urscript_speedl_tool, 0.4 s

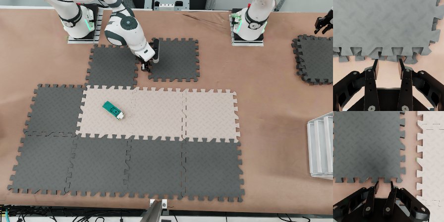R -117 1007 614, 13 99 1, -4 2 -100, 42. L 886 960 815, 0 100 -7, -100 0 4, 42. Camera 1041, -1 95 32, 100 1 0

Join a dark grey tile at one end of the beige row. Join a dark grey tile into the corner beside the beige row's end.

speedl(in_tool([-0.001, -0.001, 0.013, 0.00, 0.00, 0.01]), a=5) # right
rq_move(133) # right
speedl(in_tool([-0.002, 0.000, 0.000, 0.00, 0.00, 0.00]), a=5) # left
rq_move(134) # left
